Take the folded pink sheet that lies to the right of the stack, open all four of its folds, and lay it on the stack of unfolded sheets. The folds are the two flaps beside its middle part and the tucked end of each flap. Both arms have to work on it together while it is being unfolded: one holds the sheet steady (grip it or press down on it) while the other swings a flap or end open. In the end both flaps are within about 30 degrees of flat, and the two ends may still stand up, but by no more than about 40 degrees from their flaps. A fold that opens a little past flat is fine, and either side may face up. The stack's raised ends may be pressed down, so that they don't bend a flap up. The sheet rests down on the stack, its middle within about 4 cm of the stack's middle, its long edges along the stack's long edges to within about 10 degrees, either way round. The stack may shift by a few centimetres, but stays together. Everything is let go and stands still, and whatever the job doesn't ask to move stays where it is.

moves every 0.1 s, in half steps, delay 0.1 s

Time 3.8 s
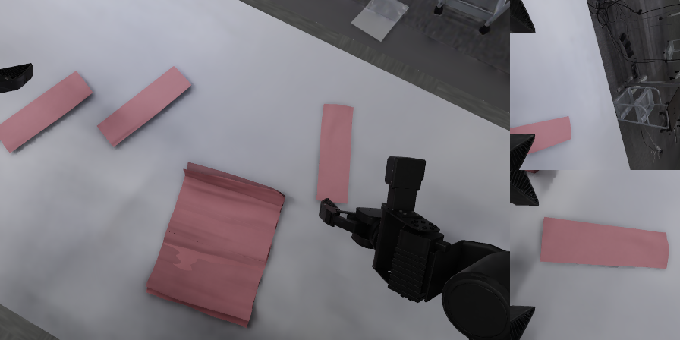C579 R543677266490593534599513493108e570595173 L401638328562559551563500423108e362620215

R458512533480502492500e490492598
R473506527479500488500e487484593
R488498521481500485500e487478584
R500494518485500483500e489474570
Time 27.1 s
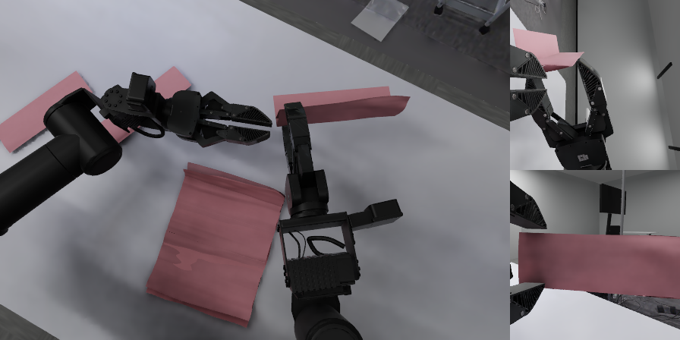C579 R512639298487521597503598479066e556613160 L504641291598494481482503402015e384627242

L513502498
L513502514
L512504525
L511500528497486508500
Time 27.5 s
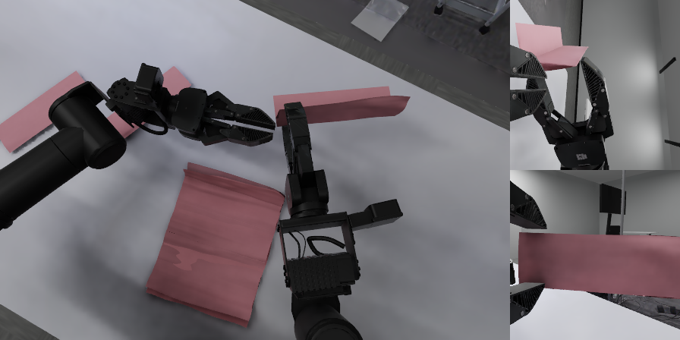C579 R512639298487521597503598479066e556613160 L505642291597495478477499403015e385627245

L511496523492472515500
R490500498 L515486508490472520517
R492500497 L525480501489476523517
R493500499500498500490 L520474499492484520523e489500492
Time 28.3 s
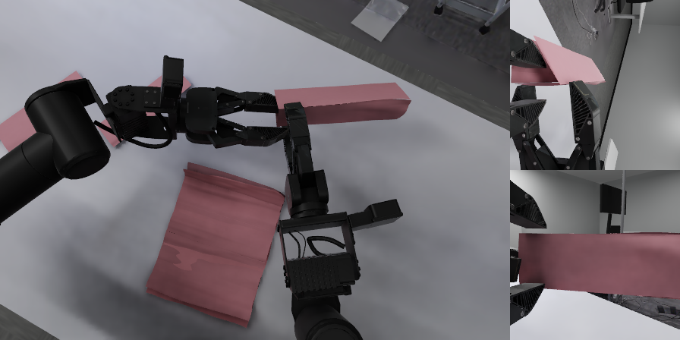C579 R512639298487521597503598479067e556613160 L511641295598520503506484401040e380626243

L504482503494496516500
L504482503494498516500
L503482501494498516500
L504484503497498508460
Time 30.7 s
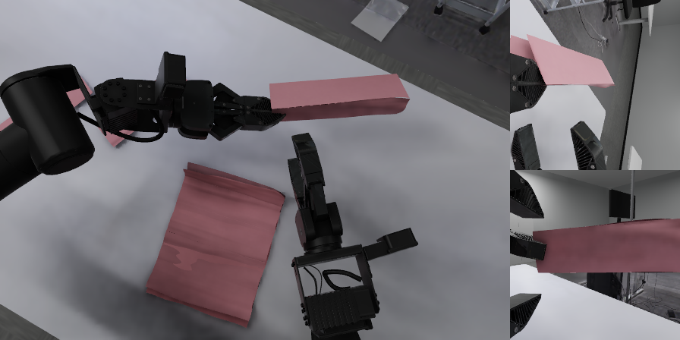C579 R514638285479518596502598482088e563602149 L508637296596528505506499400002e375622247

R510504446503486501460 L471516496532510493499
R511502450504486500460 L471518494531512496499
R510506451502486499460 L472514498533510495499
R511508455502488499470 L471514501532510493499
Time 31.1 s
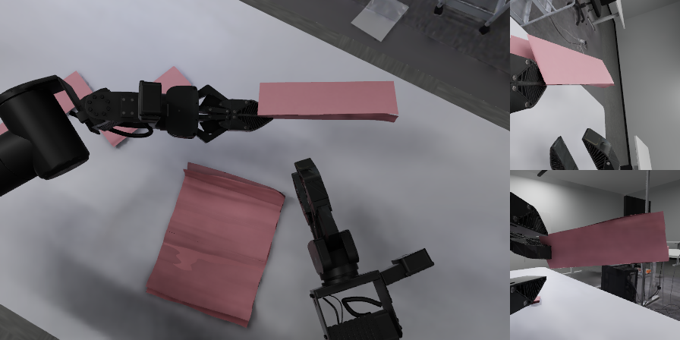C579 R516638273468515594503599486039e569589144 L503637296598520504498527404002e369620245

R510506457503488501481 L472516498532510493499
R509508460503486501493 L471516501533510495499
R511506463503486501500 L471514501532510493499
R511506468503486501500 L470512503532510493499e503502496
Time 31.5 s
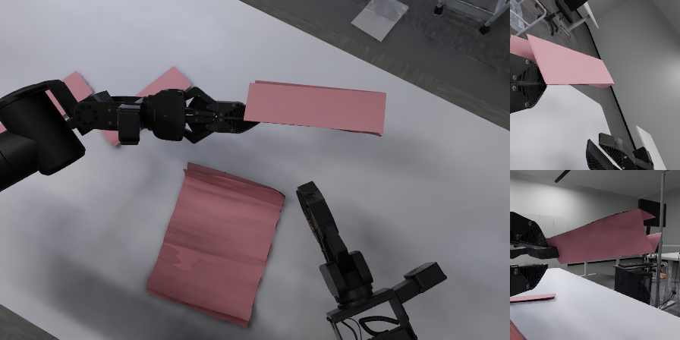C579 R517639266460512591503599488021e572581142 L498638295599514500493547412002e367619245

R510506471503486501500 L473510504534508492499e506504499
R510506475503486501500 L473506504534508492499
R510504480504486500500 L473508504532510493499
R510502484504488500500 L474506506534510492499
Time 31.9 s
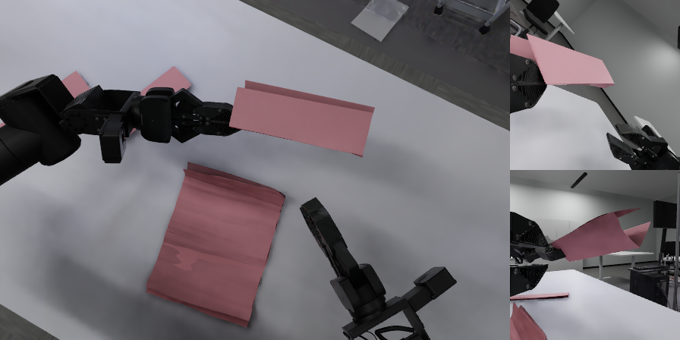C579 R519640260451509587502600490021e573577142 L493639294599509495491567427002e368619246

R510502488504488500500 L473506509534508492499
R507500492504486500500 L475504508534508492499
R507500497504486500500 L475504508534508492499
R506498504505486502500 L474502506533510491499
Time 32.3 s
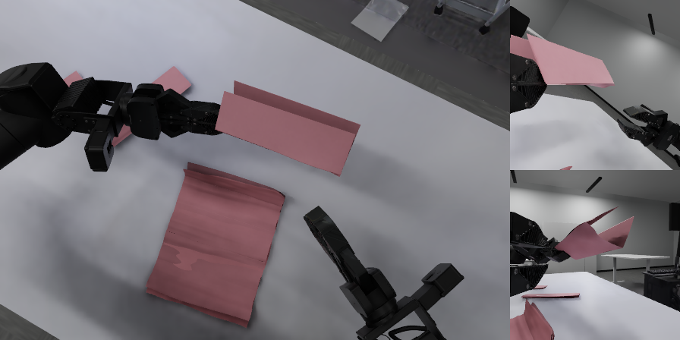C579 R520641257442507581502600493021e573578143 L487640294599504489491586450002e371619250

R504498509505486502500 L474502506533510491499
R505498515507488501500 L476502510533508491499
R504498518507488501500 L476500510533508491499
R502498523505486502500 L475498508533508491499
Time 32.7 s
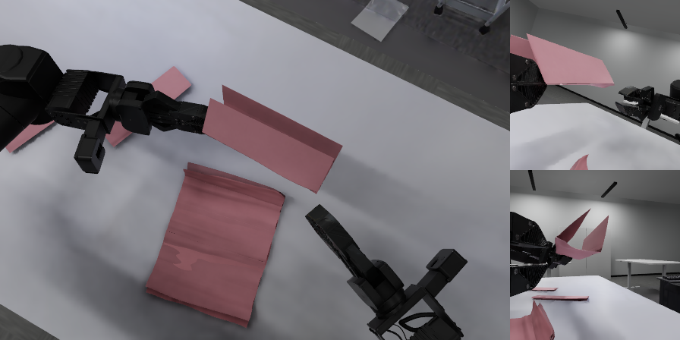C579 R521641258436504576501600496021e573582146 L483641294598502482493595470002e375619254

R503496530505486502500 L476496510533508491499
R502494537507488501500 L477496507535510490499
R500494540507488501500 L477494507535510490499e482476522
R493494532504492500500 L487492506520504495499e473474518
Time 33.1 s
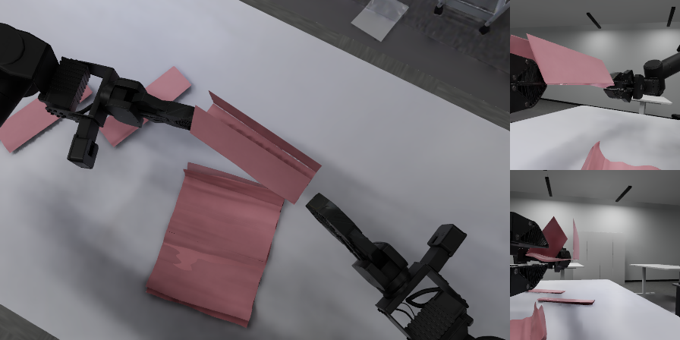C579 R521642263429501570500600499021e571590151 L478641294597500476499600494002e377618257

R488494526 L493504499508502503499
R474498519 L497506495
R466498521 L497504499
R459492502 L497504499e486486509
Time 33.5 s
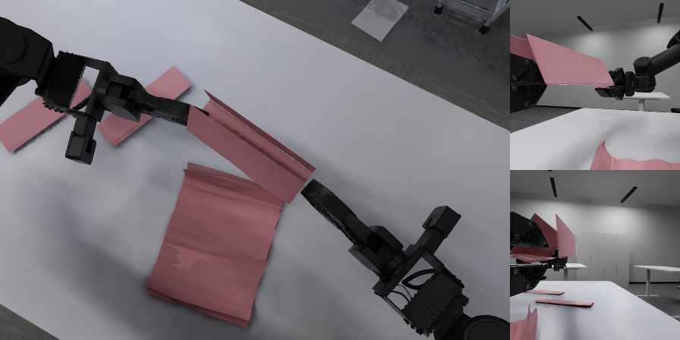C579 R518642269427501569501600500021e570593155 L477640295597500474500600500002e374615259

R461488483 L497504499e485484510
R459494457498498501505
R461496448498498501505
R463504447498498501494
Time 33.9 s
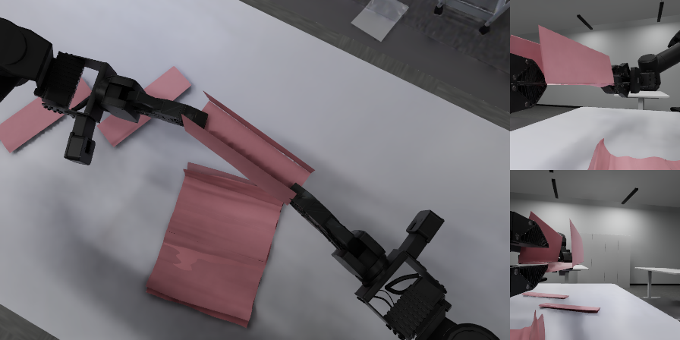C579 R510640265427500569500600500023e570592152 L477641295597501474499600500002e372613260

R466510452500498500492
R478510468500500500493 Le490486512
R489508477498500501491 Le490486512
R496508478500498500493
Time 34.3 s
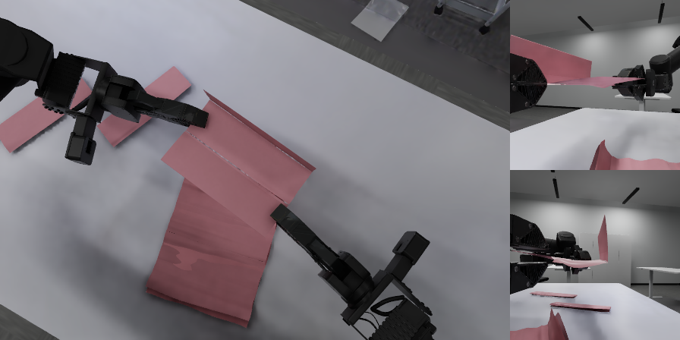C579 R506641258427500569500600500016e571589148 L477641295597501475500600500002e371613260

R507508479500498500495
R516504483
R520504486
R514502489
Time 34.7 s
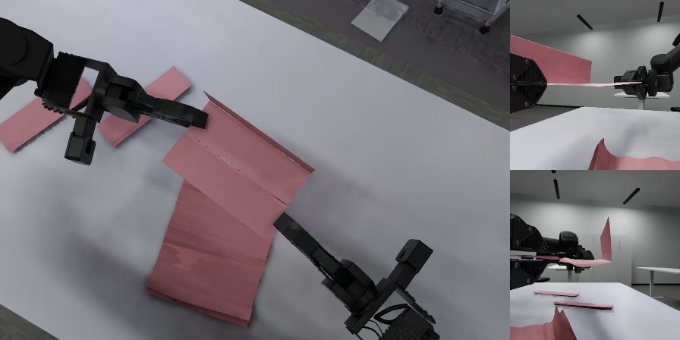C579 R508642255427500569500600500010e571587147 L477641294597501474499600500002e371612261

R510504497496500495490
R506504504493500490490
R505498506495498489495 Le495490509
R506496508495498489500 Le495490509
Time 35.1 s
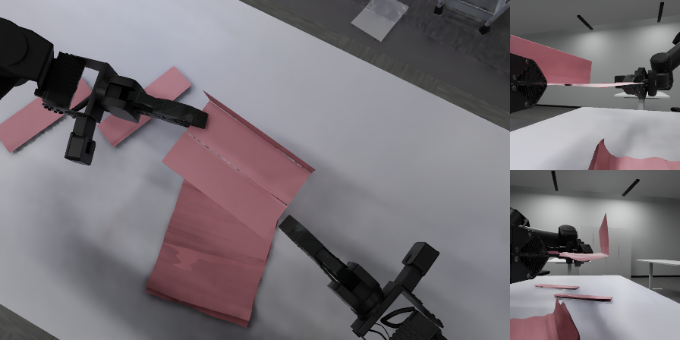C579 R510643254427506568505600496000e572585146 L477641295597500475500600500002e371611261

R504498509495498489500
R503496507495498489500
R503496505497500495500
R501494502
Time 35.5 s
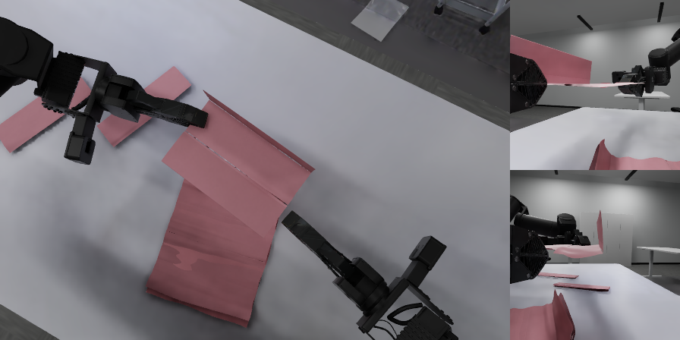C579 R511644256428513568511599492000e573583146 L477641295597501474499600501002e370611262

hold
hold
hold
hold
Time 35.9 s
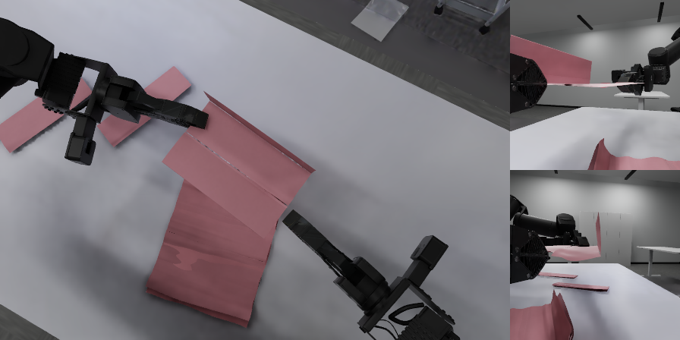C579 R511643256428514568511599492000e573582146 L477641294597501474499600500002e370611262

R495500498
R492504497
R491504500
R491504500
R490502503
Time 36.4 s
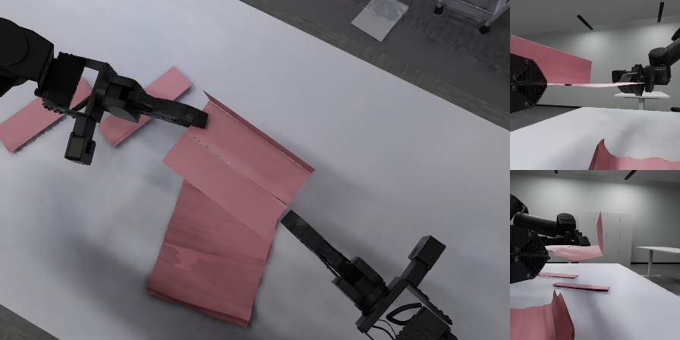C579 R510643256428513568511599492000e573582146 L477641295597501474499600500002e370611262

R491502504
R491500504
R491498504
R500500500
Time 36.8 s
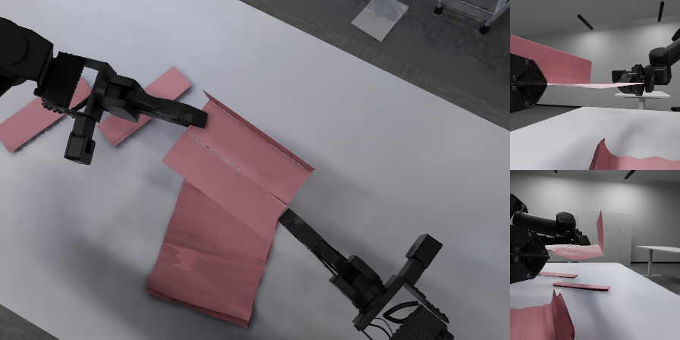C579 R509644257428514568512599492000e573583147 L477641295597501475499600501001e370610262

R500500500
hold
hold
hold
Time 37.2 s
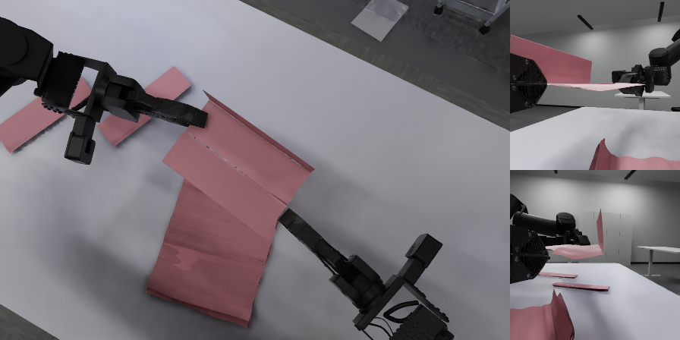C579 R510644257428514568511599492000e573583147 L477641295597501475499600501002e370610262

R498494501
R496488502
R497476504
R498466505
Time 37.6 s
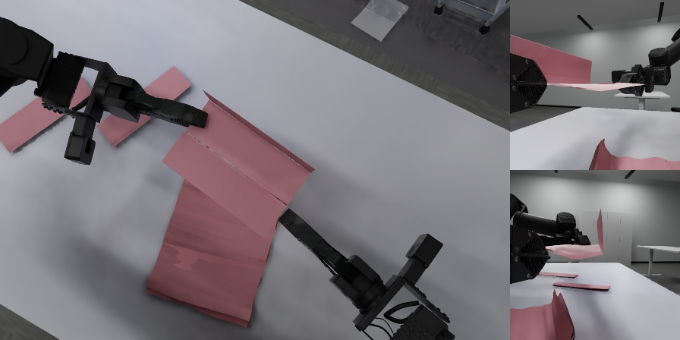C579 R510643256428514568511599492000e573583147 L477641295597501475499600500002e370610262

R500458509
R501456511
R504458513
R505462515
